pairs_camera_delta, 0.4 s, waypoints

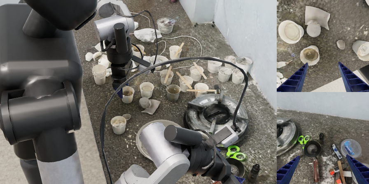R 252 200 942, 72 18 67, 45 61 -65, 103. L -52 -8 1287, 12 73 67, -24 68 -69, 71. Camera 979, 0 -72 -70

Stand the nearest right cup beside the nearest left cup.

R: position x=+0 y=+0 z=+0 rotation rx=+0.0 ry=+0.0 rz=-0.1 | L: position x=+7 y=-16 z=+34 rotation rx=-0.1 ry=-0.3 rz=-0.3 grip=+1
